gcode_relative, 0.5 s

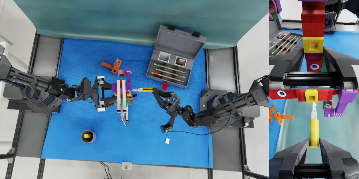R 10 -99 254, 54 84 -1, 4 -1 100, 17. L -6 55 228, 13 -99 -9, -99 -13 0, 30. Camera -195 -21 1047, 25 1 -97, 8 -100 1

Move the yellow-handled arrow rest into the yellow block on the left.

T1 G91 G1 X0.9 Y-5.0 Z-0.4 A0.0 B0.0 C0.0 S0.0
T2 G91 G1 X0.0 Y0.0 Z0.0 A0.0 B0.0 C0.0 S0.0
